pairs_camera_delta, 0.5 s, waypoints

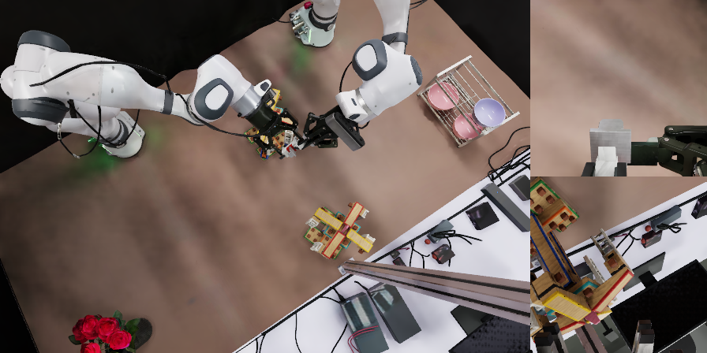R 81 -99 962, 69 62 38, 72 -57 -39, 77. L 115 -100 913, -69 42 59, -70 -61 -38, 13. Camera 1329, 0 -23 -97

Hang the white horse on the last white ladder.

R: position x=-42 y=-36 z=-24 rotation rx=-0.8 ry=+0.1 rz=+0.0 grip=+1 | L: position x=+0 y=+0 z=+0 rotation rx=+0.0 ry=+0.0 rz=-0.1 grip=-12
